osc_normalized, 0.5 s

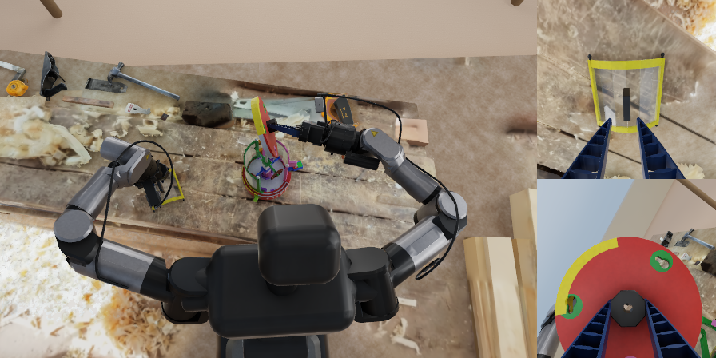R 441 -12 345, 29 96 -2, 49 -16 -86, 37. L 365 399 94, -1 -2 -100, -34 94 -1, 29. Camera -14 33 1271, 30 -2 -95, -5 -100 1

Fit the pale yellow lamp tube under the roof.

[-0.062, 0.034, -0.073, -0.494, -0.246, 0.043, 1.00, 0.000, 0.000, 0.000, 0.000, 0.000, 0.000, 0.42]
